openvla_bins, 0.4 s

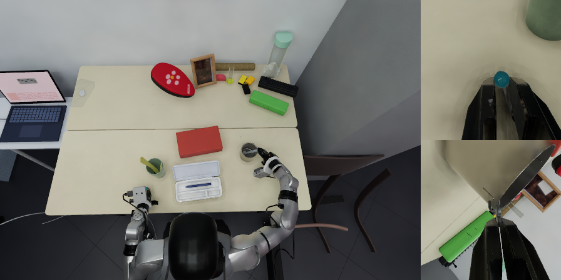R 217 43 984, -37 -53 76, -74 -33 -59, 2. L -279 221 981, -11 -47 87, 99 -11 7, 12. Camera 1009, 1 -36 -93

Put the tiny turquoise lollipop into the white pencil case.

128 128 128 128 128 128 0 127 128 128 129 127 127 0
